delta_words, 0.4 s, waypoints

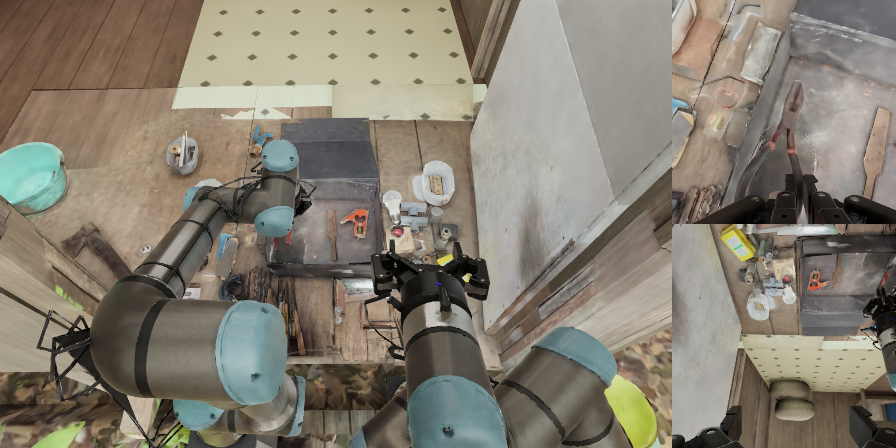R 124 520 291, 10 50 86, -100 5 8, 87. L -139 935 611, -5 99 13, 95 1 31, 10. Camera 1086, -1 84 54, 100 1 0

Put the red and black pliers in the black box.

L right 27 down 94 away 34 cw 5 close 10
